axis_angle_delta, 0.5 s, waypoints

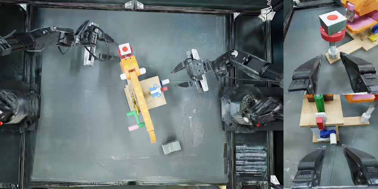R 110 -156 109, -23 75 -62, 96 28 -2, 36. L 218 69 84, -10 -90 -41, -99 13 -3, 40. Camera 10 10 846, 5 -6 -100, 1 -100 6

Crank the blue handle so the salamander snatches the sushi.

right position: 0.0 0.0 0.0; gripper: 3.6
left position: -0.5 0.0 -0.5; rotation: 0.55 0.53 -0.65 0.9; gripper: 4.0
